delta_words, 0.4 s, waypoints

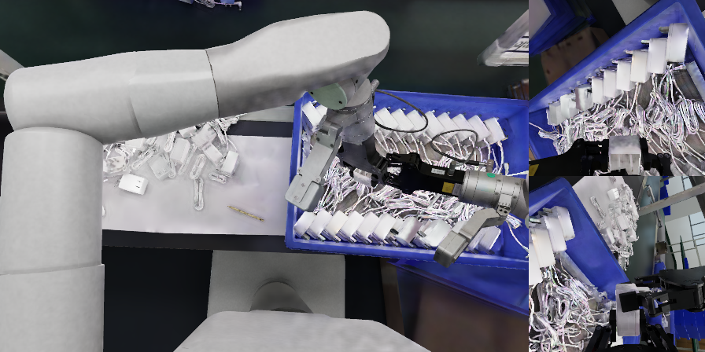R 207 604 159, -87 38 31, -22 -87 44, 25. L 176 597 145, 33 90 -30, -73 44 52, 36. Camera 767, -1 97 23, 100 1 0

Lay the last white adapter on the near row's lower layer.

R away 1 tipaway 0 close 25 L away 1 tipaway 0 open 18
